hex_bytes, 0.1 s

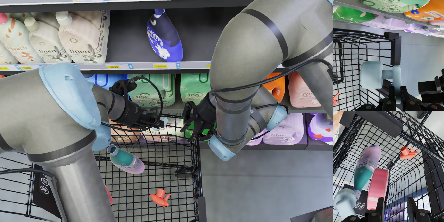R -56 1185 420, -55 78 -28, 57 10 -82, 34. L -145 1170 449, 61 79 0, 79 -61 5, 10. Camera 860, -10 92 39, 99 10 0

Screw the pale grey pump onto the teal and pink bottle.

78D7328977FE7F17729C278E6E37F77407B8756FF0
